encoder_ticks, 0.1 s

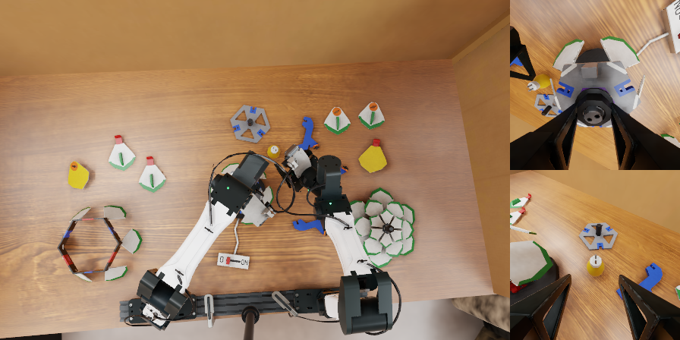R joints 4 100 51 5 -29 -24, 426 -140 95, 61 53 -59, 65 -76 0, 64. L joints -38 118 110 -78 1 98, 330 -1 146, 5 -5 -100, -71 70 -7, 42. Camera 271 -28 1115, 12 -2 -99, -4 -100 1
2095,3190,2628,2110,1716,1774,64,1616,3390,3298,1164,2061,3164,42

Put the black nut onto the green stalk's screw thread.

2095,3190,2628,2110,1716,1774,64,1617,3390,3288,1167,2058,3325,38
